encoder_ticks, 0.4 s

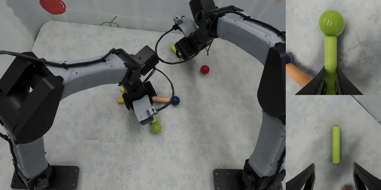R joints 18 120 93 -43 -7 -17, 448 -140 70, 28 22 -94, 60 -80 -1, 62. L joints -44 116 77 -46 24 112, 228 -3 31, -23 -34 -91, -41 88 -23, 16. Camera -11 2 696, 40 2 -92, 2 -100 -1
2258,3417,3101,1561,1972,1852,62,1550,3370,2922,1522,2318,3327,16

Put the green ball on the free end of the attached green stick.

2258,3417,3101,1564,1972,1852,40,1549,3372,2925,1522,2318,3325,52
